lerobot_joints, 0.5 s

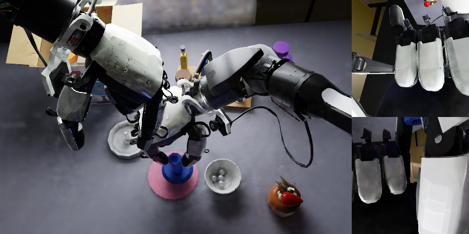R joints -18 -94 96 71 -55 -146, 388 47 69, -71 5 -70, -10 -99 3, 22, tips 40 95 67, 43 47 72, 22 73 5, 37 71 -9, 48 71 -25. L joints -17 -71 83 138 -84 -79, 344 115 263, -88 4 -46, 14 -93 -35, 69, tips 42 -119 73, 42 -26 77, 22 -72 11, 34 -72 -3, 47 -70 -18. Camera 136 -7 712, 47 7 -88, 1 -100 -8
{"right_j1.pos": -18.4, "right_j2.pos": -93.8, "right_j3.pos": 95.7, "right_j4.pos": 71.4, "right_j5.pos": -54.6, "right_j6.pos": -145.9, "right_grip.pos": 24, "right_thumb_x.pos": 40.0, "right_thumb_y.pos": 94.9, "right_thumb_z.pos": 67.1, "right_index_x.pos": 42.9, "right_index_y.pos": 46.7, "right_index_z.pos": 72.0, "right_middle_x.pos": 22.1, "right_middle_y.pos": 73.5, "right_middle_z.pos": 4.7, "right_ring_x.pos": 36.7, "right_ring_y.pos": 71.4, "right_ring_z.pos": -9.1, "right_little_x.pos": 48.4, "right_little_y.pos": 70.5, "right_little_z.pos": -25.3, "left_j1.pos": -17.1, "left_j2.pos": -70.7, "left_j3.pos": 82.7, "left_j4.pos": 137.8, "left_j5.pos": -84.3, "left_j6.pos": -79.3, "left_grip.pos": 74, "left_thumb_x.pos": 41.7, "left_thumb_y.pos": -119.5, "left_thumb_z.pos": 73.1, "left_index_x.pos": 42.1, "left_index_y.pos": -25.6, "left_index_z.pos": 77.0, "left_middle_x.pos": 21.9, "left_middle_y.pos": -72.3, "left_middle_z.pos": 10.9, "left_ring_x.pos": 34.5, "left_ring_y.pos": -71.7, "left_ring_z.pos": -3.2, "left_little_x.pos": 47.1, "left_little_y.pos": -70.1, "left_little_z.pos": -18.2}

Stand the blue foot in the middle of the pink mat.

{"right_j1.pos": -20.4, "right_j2.pos": -96.9, "right_j3.pos": 99.3, "right_j4.pos": 73.8, "right_j5.pos": -56.8, "right_j6.pos": -151.0, "right_grip.pos": 8, "right_thumb_x.pos": 40.1, "right_thumb_y.pos": 95.1, "right_thumb_z.pos": 67.2, "right_index_x.pos": 42.9, "right_index_y.pos": 46.6, "right_index_z.pos": 72.1, "right_middle_x.pos": 22.1, "right_middle_y.pos": 73.5, "right_middle_z.pos": 4.7, "right_ring_x.pos": 36.7, "right_ring_y.pos": 71.4, "right_ring_z.pos": -9.1, "right_little_x.pos": 48.3, "right_little_y.pos": 70.5, "right_little_z.pos": -25.4, "left_j1.pos": -17.1, "left_j2.pos": -70.7, "left_j3.pos": 82.7, "left_j4.pos": 137.8, "left_j5.pos": -84.3, "left_j6.pos": -79.3, "left_grip.pos": 80, "left_thumb_x.pos": 41.8, "left_thumb_y.pos": -118.7, "left_thumb_z.pos": 73.0, "left_index_x.pos": 42.3, "left_index_y.pos": -26.5, "left_index_z.pos": 76.9, "left_middle_x.pos": 21.9, "left_middle_y.pos": -72.3, "left_middle_z.pos": 10.9, "left_ring_x.pos": 34.4, "left_ring_y.pos": -71.7, "left_ring_z.pos": -3.3, "left_little_x.pos": 47.0, "left_little_y.pos": -70.1, "left_little_z.pos": -18.2}
